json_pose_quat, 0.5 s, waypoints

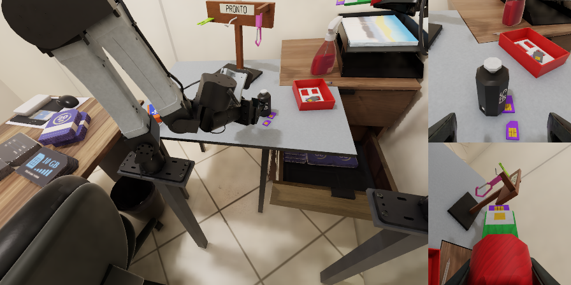R 369 -192 296, 37 91 -21, 61 -7 79, 40. L 224 76 90, 84 -42 -33, -40 -91 14, 68. Camera -241 4 438, 62 29 -73, 28 -95 -14
{"right": {"position": [0.369, -0.192, 0.296], "rotation": [0.079, -0.381, -0.678, -0.624], "gripper": 0.040}, "left": {"position": [0.224, 0.076, 0.090], "rotation": [0.174, 0.805, -0.131, 0.551], "gripper": 0.068}}

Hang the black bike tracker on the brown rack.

{"right": {"gripper": 0.033}, "left": {"position": [0.240, 0.079, 0.068], "rotation": [0.155, 0.804, -0.148, 0.555]}}
